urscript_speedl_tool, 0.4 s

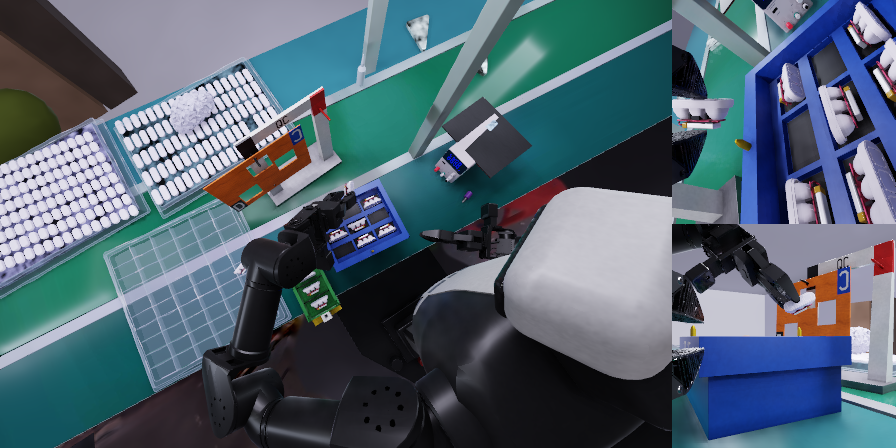R 274 814 126, -99 0 16, 0 100 0, 20. L 31 749 237, 43 66 61, -89 44 15, 25. Camera 927, 0 98 19, 100 0 0

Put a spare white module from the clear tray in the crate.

speedl(in_tool([0.000, 0.000, 0.000, 0.00, 0.00, 0.00]), a=5) # right
rq_move(199) # right
speedl(in_tool([0.072, -0.240, 0.126, 0.53, 0.64, 1.11]), a=5) # left
rq_move(255) # left
